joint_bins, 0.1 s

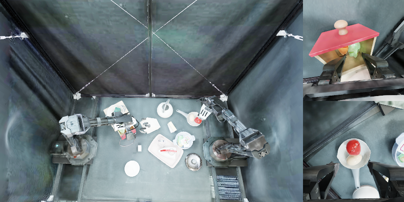R joints -64 -18 35 1 73 150, 224 -351 149, -2 -1 -100, -83 55 1, 55. L joints 23 12 21 12 74 82, 160 196 71, 9 33 -94, -42 87 27, 50. Camera -228 -13 1246, 45 0 -89, 1 -100 0

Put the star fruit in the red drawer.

128 128 128 128 128 128 232 127 127 123 127 135 128 211
